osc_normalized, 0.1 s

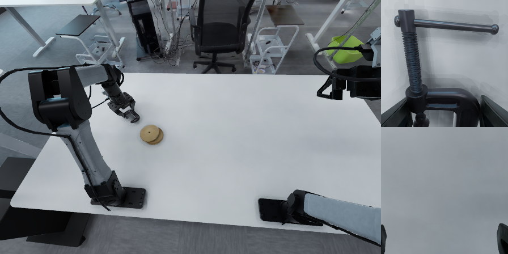R 275 -355 318, 48 1 -88, 0 -100 -1, 98. L 390 395 22, -3 0 -100, 82 -58 -3, 59. Camera -27 9 620, 50 8 -86, 8 -100 -4

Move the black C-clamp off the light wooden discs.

[0.000, 0.000, 0.000, 0.000, 0.000, 0.000, -1.00, -0.003, 0.001, 0.003, 0.000, 0.000, 0.000, 0.15]
